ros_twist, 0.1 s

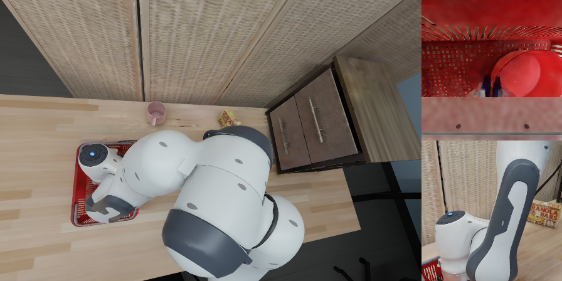R 233 396 30, -15 -1 -99, -99 -2 15, 2. Camera 150 251 868, 28 -31 -91, -9 -95 30

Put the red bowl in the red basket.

twist: {linear: {x: 0.000, y: 0.000, z: 0.000}, angular: {x: 0.00, y: 0.00, z: 0.00}}
gripper: {position: 0.036}
